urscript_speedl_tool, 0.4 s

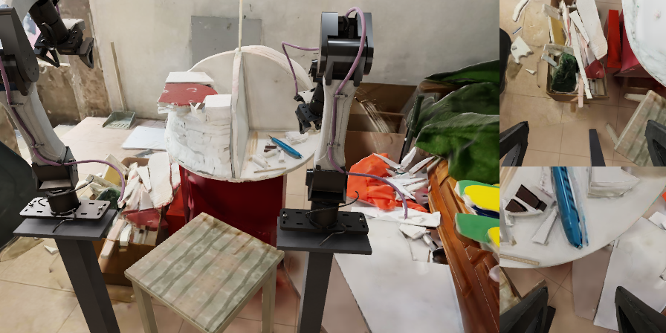R 186 467 994, -13 90 42, 92 -6 40, 51. L -481 258 966, 1 87 48, 100 2 -5, 90. Camera 1158, 0 52 85, 100 0 0

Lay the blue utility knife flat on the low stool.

speedl(in_tool([0.006, -0.012, 0.097, 0.07, 0.03, -0.18]), a=5) # right
rq_move(112) # right
speedl(in_tool([0.000, 0.000, 0.000, 0.00, 0.00, 0.00]), a=5) # left
rq_move(0) # left
